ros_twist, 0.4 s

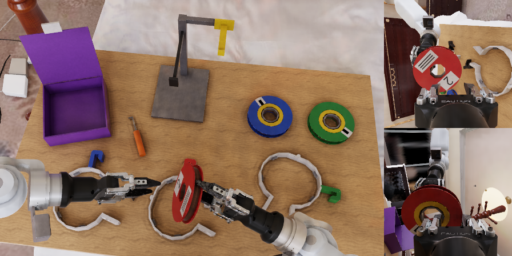R 384 -2 324, 22 92 34, 8 -36 93, 43. L 379 94 283, 30 -85 -43, -11 41 -90, 53. Camera 151 -32 1072, 44 7 -90, 17 -99 0

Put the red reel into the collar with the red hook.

right_twist: {linear: {x: -0.018, y: 0.036, z: -0.063}, angular: {x: -0.50, y: -0.41, z: 0.26}}
right_gripper: {position: 0.000}
left_twist: {linear: {x: -0.001, y: -0.001, z: -0.004}, angular: {x: 0.00, y: 0.00, z: 0.00}}
left_gripper: {position: 0.054}
